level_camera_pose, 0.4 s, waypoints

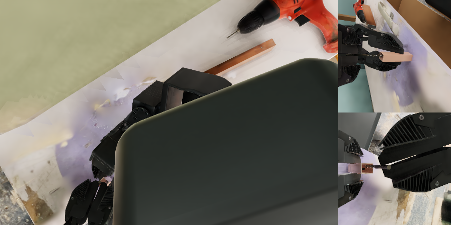R -132 791 -14, -43 71 -56, -80 -1 60, 16. L -134 694 -28, 20 54 81, -97 -1 25, 4. Camera 824, 0 99 17, 100 0 0
R467698246457571444420499560016 L467673243520554581403499525004

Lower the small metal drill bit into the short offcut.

R467698246457571444420499560000 L467680243520554581403500525000
